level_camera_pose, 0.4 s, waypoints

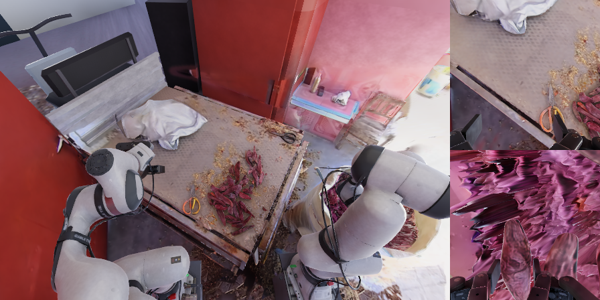R 651 1060 344, 0 100 0, 99 0 15, 45. L -325 691 446, -4 87 49, 100 0 7, 89. Camera 1093, -1 78 63, 100 1 0
R663765336500600500599500515045 L419673362496587549600500507089

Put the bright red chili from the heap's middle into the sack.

R663762336500600500599500515044
